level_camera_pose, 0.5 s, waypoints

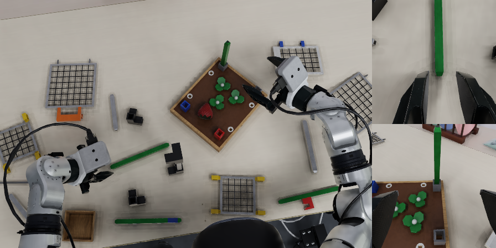R 159 815 360, -69 34 63, 67 0 74, 83. L -177 906 172, 55 81 21, 38 -1 -92, 28. Camera 938, 0 96 29, 100 0 0
R540704340431534563567500574083 L456726293555581521538499408028

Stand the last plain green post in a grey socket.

R570691302427529562564499576083 L456726294555580522538499407028
